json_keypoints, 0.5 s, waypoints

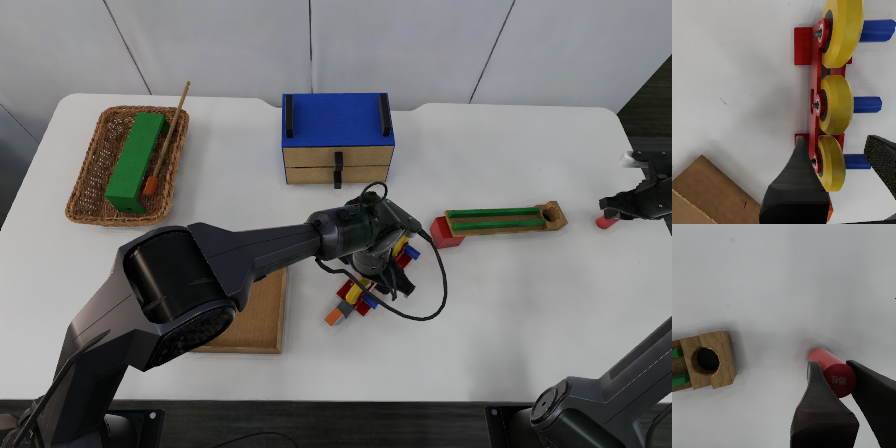R 392 -599 52, 27 0 -96, -1 -100 0, 28. L 259 -78 68, 9 -9 -99, -67 -74 1, 56. Camera 0 10 733, 47 -4 -88, -2 -100 3
{"right": {"points": [360.0, -599.0, 167.6, 392.3, -575.4, 52.0, 391.6, -623.1, 51.9]}, "left": {"points": [248.4, -67.8, 187.4, 233.3, -106.5, 68.6, 284.4, -50.3, 68.1]}}

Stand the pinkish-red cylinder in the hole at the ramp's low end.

{"right": {"points": [360.1, -598.9, 186.1, 391.4, -588.0, 70.3, 391.1, -608.0, 70.1]}, "left": {"points": [248.1, -67.9, 187.4, 233.2, -106.6, 68.6, 284.4, -50.2, 68.1]}}
